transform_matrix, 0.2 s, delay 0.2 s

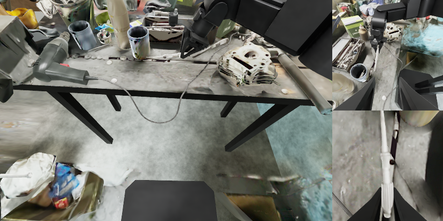R 654 -31 37, -6 45 -89, 100 6 -4, 17. L 577 194 302, 9 -83 -56, -98 -18 11, 37. Base. Camera 214 22 394, 50 1 -87, 2 -100 0
right matrix: -0.035 0.997 -0.064 0.654 0.893 0.060 0.445 -0.031 0.448 -0.042 -0.893 0.037; gripper: 0.017
left matrix: 0.194 -0.977 0.092 0.577 -0.532 -0.183 -0.827 0.194 0.824 0.112 -0.555 0.302; gripper: 0.037
base: 0.000 0.000 0.000

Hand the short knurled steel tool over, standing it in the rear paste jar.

right matrix: -0.043 0.999 -0.027 0.640 0.799 0.050 0.599 -0.028 0.599 0.004 -0.800 0.124; gripper: 0.000
left matrix: 0.194 -0.977 0.092 0.577 -0.533 -0.183 -0.826 0.194 0.824 0.111 -0.556 0.302; gripper: 0.038
